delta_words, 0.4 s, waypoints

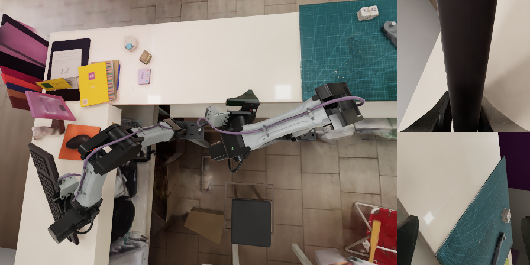R 52 688 196, -11 47 88, 24 -84 48, 87. L -647 693 -165, -91 31 28, 41 81 43, 20. Camera 856, -16 98 13, 99 16 0

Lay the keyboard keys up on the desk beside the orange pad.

R right 0 tipaway 0 open 1 L left 6 down 29 near 71 tipnear 18 ccw 5 tipleft 2 close 20
